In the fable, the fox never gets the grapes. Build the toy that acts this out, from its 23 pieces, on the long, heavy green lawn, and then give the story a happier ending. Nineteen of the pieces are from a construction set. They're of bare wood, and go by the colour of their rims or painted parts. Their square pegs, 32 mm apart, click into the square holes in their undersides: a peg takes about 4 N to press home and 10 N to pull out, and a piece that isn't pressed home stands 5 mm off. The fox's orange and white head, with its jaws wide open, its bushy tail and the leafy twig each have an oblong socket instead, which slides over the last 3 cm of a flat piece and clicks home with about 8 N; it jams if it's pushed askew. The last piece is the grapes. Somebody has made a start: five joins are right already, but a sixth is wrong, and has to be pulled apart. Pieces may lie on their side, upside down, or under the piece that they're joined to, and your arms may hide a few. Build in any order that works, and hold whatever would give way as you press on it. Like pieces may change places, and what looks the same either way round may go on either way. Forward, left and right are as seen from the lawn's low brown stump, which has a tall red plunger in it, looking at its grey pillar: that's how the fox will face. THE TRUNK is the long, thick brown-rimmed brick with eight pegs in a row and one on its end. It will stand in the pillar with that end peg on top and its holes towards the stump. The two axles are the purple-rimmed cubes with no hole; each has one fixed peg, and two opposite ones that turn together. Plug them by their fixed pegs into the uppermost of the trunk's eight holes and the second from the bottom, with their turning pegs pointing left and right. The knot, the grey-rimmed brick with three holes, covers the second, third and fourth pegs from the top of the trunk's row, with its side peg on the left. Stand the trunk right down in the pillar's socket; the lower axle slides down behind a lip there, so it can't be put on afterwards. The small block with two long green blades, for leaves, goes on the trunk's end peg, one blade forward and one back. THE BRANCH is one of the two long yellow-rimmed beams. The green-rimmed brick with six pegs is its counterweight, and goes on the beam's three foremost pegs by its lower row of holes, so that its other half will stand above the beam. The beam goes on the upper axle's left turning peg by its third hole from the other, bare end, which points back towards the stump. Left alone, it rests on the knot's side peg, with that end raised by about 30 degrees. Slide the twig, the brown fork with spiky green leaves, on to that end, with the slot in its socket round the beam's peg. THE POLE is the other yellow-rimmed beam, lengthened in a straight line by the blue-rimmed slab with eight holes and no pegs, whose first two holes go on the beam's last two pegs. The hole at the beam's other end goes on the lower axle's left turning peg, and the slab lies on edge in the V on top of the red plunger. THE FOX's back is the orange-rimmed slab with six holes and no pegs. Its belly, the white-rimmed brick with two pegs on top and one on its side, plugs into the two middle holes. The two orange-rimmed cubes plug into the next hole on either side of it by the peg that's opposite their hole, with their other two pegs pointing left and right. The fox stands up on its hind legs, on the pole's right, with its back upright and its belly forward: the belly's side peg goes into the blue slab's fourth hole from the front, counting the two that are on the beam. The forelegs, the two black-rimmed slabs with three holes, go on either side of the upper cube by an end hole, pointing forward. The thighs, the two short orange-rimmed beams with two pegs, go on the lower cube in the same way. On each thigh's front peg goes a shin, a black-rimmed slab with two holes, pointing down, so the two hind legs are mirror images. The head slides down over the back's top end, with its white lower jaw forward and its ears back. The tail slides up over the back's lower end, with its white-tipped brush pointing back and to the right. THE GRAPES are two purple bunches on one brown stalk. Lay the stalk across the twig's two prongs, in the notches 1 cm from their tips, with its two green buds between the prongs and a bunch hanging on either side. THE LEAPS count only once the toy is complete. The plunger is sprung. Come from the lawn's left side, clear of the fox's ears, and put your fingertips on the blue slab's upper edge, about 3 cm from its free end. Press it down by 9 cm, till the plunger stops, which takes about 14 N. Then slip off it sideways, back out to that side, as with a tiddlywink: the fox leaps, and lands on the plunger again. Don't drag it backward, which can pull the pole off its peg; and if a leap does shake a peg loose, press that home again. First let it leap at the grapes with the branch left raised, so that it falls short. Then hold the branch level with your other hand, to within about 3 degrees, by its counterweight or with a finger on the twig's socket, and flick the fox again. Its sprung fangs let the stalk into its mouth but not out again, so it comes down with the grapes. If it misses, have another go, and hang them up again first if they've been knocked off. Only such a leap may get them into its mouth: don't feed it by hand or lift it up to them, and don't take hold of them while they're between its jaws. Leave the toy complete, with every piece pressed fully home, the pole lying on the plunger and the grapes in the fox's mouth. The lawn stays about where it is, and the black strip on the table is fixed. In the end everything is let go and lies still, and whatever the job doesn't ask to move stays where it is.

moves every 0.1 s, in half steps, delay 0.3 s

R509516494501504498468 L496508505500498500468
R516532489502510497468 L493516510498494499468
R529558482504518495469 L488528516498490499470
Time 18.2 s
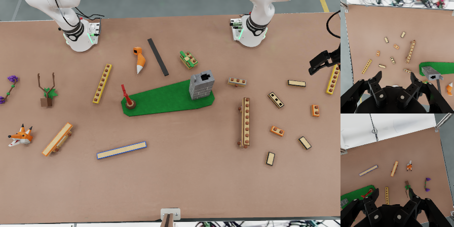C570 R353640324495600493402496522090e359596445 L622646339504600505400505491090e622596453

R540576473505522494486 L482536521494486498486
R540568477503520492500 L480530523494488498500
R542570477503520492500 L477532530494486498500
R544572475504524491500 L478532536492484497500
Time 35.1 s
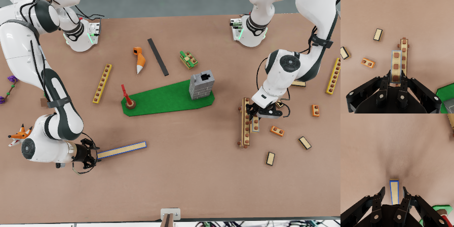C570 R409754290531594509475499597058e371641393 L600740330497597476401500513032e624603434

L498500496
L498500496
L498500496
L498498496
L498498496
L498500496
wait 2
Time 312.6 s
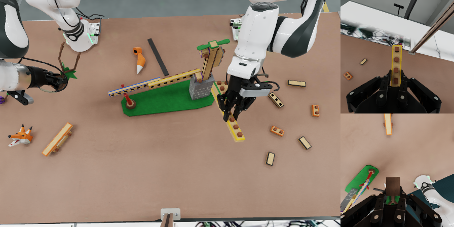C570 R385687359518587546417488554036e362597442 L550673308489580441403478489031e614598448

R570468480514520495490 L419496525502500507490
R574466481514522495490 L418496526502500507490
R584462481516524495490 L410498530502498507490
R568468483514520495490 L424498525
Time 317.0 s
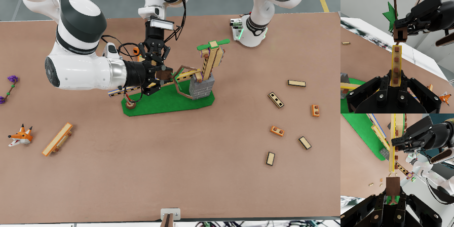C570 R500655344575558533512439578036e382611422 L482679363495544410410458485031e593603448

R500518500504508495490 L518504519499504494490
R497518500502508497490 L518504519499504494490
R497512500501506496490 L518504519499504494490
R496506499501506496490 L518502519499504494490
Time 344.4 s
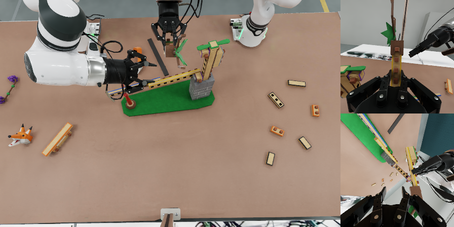C570 R486656346578555530514438578051e375603431 L499658371502536407400496496031e606596468

L551474548499506444490
L554486548499506444490
L555492546499508444490
L558492546499508444490
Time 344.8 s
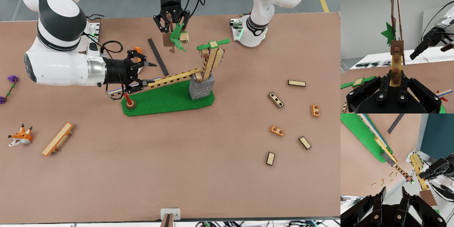C570 R486656346578555530514438578051e375603431 L502649375507531405402520499031e608595472

L559488544497508443490
L561484545496506442490
L559482544496506442490
L559482544496508442490
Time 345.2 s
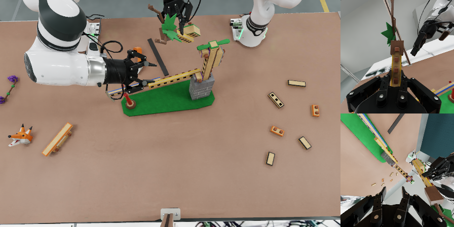C570 R486656346578555530514438578051e375603431 L506647380510526404410544503031e610595476

L558484543493508442490
L559482541493508442490
L560488540491508441490
L559494539491510441490
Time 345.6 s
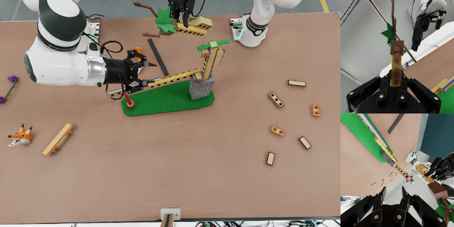C570 R486656346578555530514438578051e375603431 L510645385512520403426567505031e613595480

L557514537491510441490
L557530535490510440490
L555544533490510443490
L551548528491508448490
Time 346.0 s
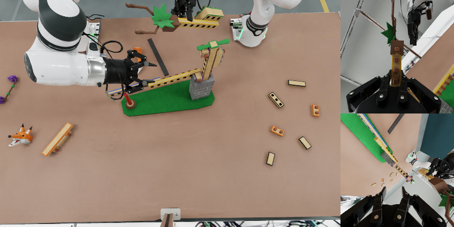C570 R486656346578555530514438578051e375603431 L514645390512514402446584505031e616596485

L546544525491506456490
L541524515494504468490
L536516512495502474490
L533512509495502476490e520502513
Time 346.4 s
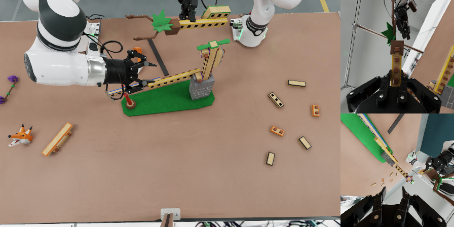C570 R486656346578555530514438578051e375603431 L518652395509508401468595504031e618596489

L533512509495502476490
L530514510495502476490
L528516509497502478490
L528516506496502479490
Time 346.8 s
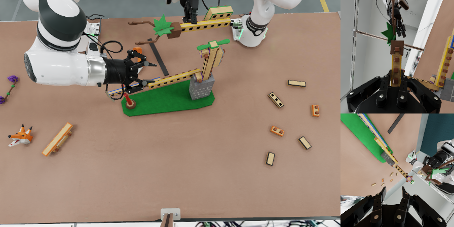C570 R486656346578555530514438578051e375603431 L520656396508505400478597503031e618596489

L528516506497502480490
L525516506497500480490
L524510505498500483490
L520504503498500486490
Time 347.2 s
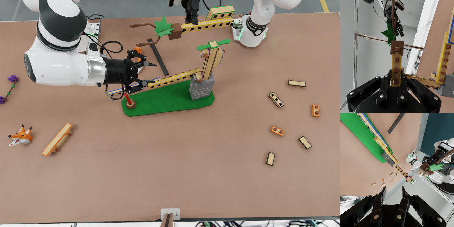C570 R486656346578555530514438578051e375603431 L522659398507503400484599501031e619596489

L519502502498500489490
L520502500500498490490
L520502500500498490490
L520502500500498490490
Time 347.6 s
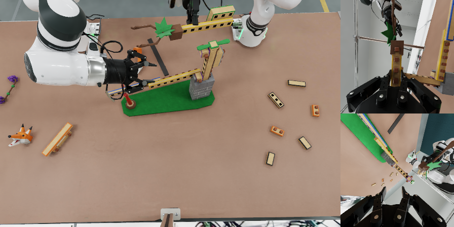C570 R486656346578555530514438578051e375603431 L522660398506501400488599501031e619596489

L520502500500498490490
L520502500500498490490
L520502500500498490490
L517502500500498493490
L516500499
L513498500
L510496500
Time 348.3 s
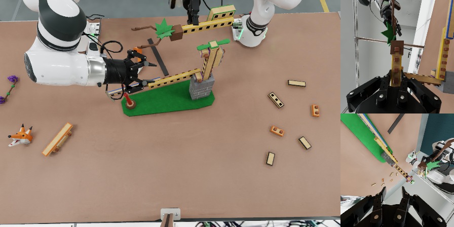C570 R486656346578555530514438578051e375603431 L523660398506501400490600500031e619596489

L510494500
L510494500
L510494500
L510494500
L510494500
L508496499
L507496500
L504500501
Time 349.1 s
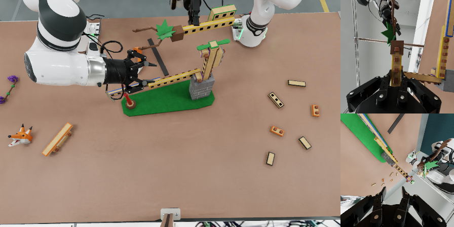C570 R486656346578555530514438578051e375603431 L524661398506501400492600500031e619596489

L503502502
L502504501
L502504501
L502504501
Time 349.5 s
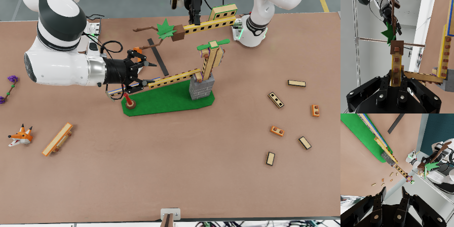C570 R486656346578555530514438578051e375603431 L525660398507500400492600500031e620596490

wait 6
R507488500496498495460 L511518496500502490490
R513476502493498490460 L518534489499504482490
R526456505489494482460 L522534474499504482490
R537438507485494474467 L518524459498506486490
R549422511481492466483 L509506452496506492490
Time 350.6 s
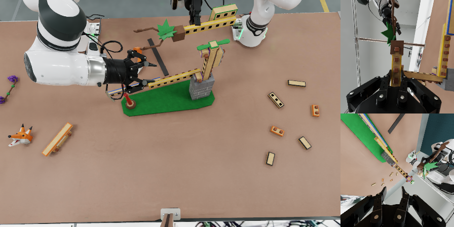C570 R486656346578555530513439578041e375603431 L525661398507501400494600500031e620596490

R553412512477490460491 L503496450496506495490
R541434508483494470500 L496492462495506496490
R542440504481494468500 L493490465495506496490
R548440503479494464500 L495490464494506498490
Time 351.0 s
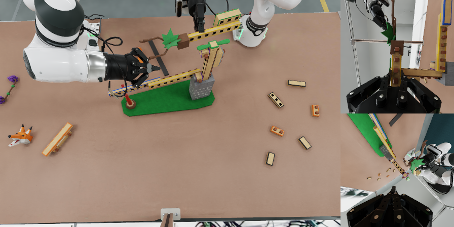C570 R490648347582549530502446584000e375603431 L530666394507501400500600501031e620596489

R556452502475492459500 L495492464494506498490
R560470503474492458500 L496492462496506499490
R564494501473492455500 L494494471496506499490
R566516499473492455500 L491494478496506499490
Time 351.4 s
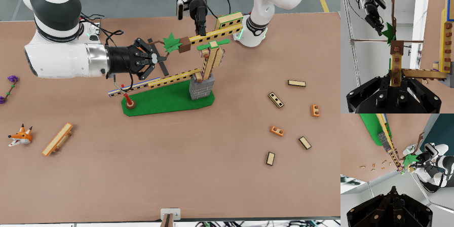C570 R496639349587539531488456589000e375603432 L531666390507501400501600501031e620596489

R564528498475492456500 L491494486496506499490
R562532497475492456500 L488494489496506499490
R562530497476492455500 L488494489496506499490
R563526499476492455500 L488494489496506499490
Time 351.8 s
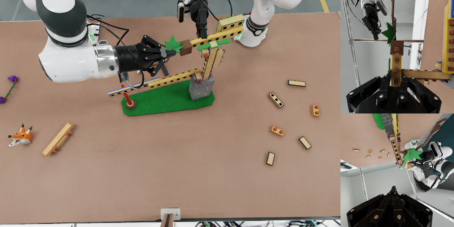C570 R505636352591525533473475593000e377605429 L532666387508501400501600501031e620596489

R564522501476490455500 L488494489496506499490
R564518501476488455500 L488494489496506499490
R566520499476488455500 L492496491496504499490
R568526496476488455500 L495498494
